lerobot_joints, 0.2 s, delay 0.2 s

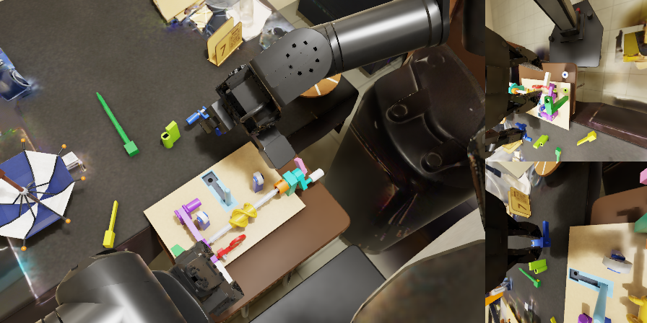R joints 110 -157 -86 -85 59 -18 61, 526 -18 61, 46 6 -88, -11 99 1, 18. L joints -97 66 -122 -148 -118 -55 -6, 250 145 106, 15 -31 -94, 99 8 14, 52. Camera 134 182 787, 35 -24 -91, -58 -82 0
{"right_j1.pos": 109.7, "right_j2.pos": -156.6, "right_j3.pos": -86.1, "right_j4.pos": -84.6, "right_j5.pos": 58.6, "right_j6.pos": -18.3, "right_j7.pos": 60.8, "right_grip.pos": 19, "left_j1.pos": -96.9, "left_j2.pos": 66.3, "left_j3.pos": -122.2, "left_j4.pos": -148.1, "left_j5.pos": -117.9, "left_j6.pos": -55.0, "left_j7.pos": -6.5, "left_grip.pos": 56}

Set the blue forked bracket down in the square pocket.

{"right_j1.pos": 100.7, "right_j2.pos": -143.3, "right_j3.pos": -79.9, "right_j4.pos": -100.5, "right_j5.pos": 78.9, "right_j6.pos": -32.8, "right_j7.pos": 35.1, "right_grip.pos": 0, "left_j1.pos": -96.1, "left_j2.pos": 59.3, "left_j3.pos": -113.5, "left_j4.pos": -120.5, "left_j5.pos": -94.1, "left_j6.pos": -47.6, "left_j7.pos": 8.9, "left_grip.pos": 55}
